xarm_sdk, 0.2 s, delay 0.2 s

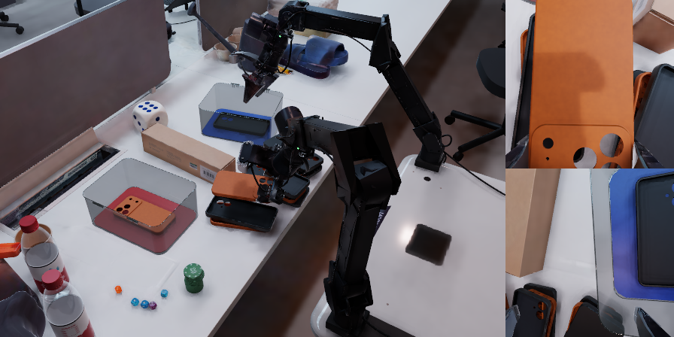R 477 -118 172, 25 35 -90, 17 -93 -32, 88. L 300 123 95, 51 1 -86, 32 -93 18, 75. Camera -120 866 853, 40 -66 -63, -85 -52 0
right.set_servo_cartesian([476.5, -118.2, 171.6, -160.6, -17.2, 4.5])
right.set_gripper_position(843)
left.set_servo_cartesian([300.1, 122.7, 95.0, 168.4, -28.5, 24.5])
left.set_gripper_position(716)

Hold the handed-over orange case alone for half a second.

right.set_servo_cartesian([440.5, -76.8, 186.0, -149.4, -12.3, -0.1])
right.set_gripper_position(850)
left.set_servo_cartesian([315.8, 86.6, 123.1, 150.0, -24.5, 24.1])
left.set_gripper_position(587)
